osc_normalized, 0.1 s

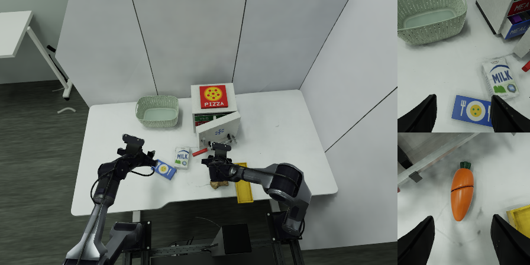R 281 -69 69, 51 -15 -85, -26 -97 1, 54. L 278 229 226, 61 -26 -75, -40 -92 0, 51. Camera -99 32 1038, 48 -1 -88, -7 -100 -2

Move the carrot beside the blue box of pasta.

[0.003, -0.001, -0.002, 0.000, 0.000, 0.000, -0.10, 0.000, 0.000, 0.000, 0.000, 0.000, 0.000, -0.01]
